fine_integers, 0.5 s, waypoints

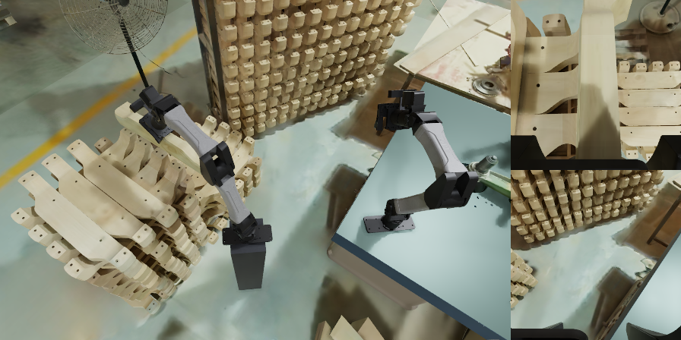R 332 -299 233, 74 -2 -67, -2 -100 1, 74. L 333 595 239, 34 46 -82, 76 -65 -5, 38. Camera -394 301 1109, 54 -5 -84, -9 -100 1
33195,-29925,23345,28527,-151,12664,7400,33298,59536,23943,-25048,-11375,-7458,3804

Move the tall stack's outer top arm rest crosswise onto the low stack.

33193,-29926,23333,28535,-154,12643,7400,39288,55197,28171,-24276,-11391,-9238,0
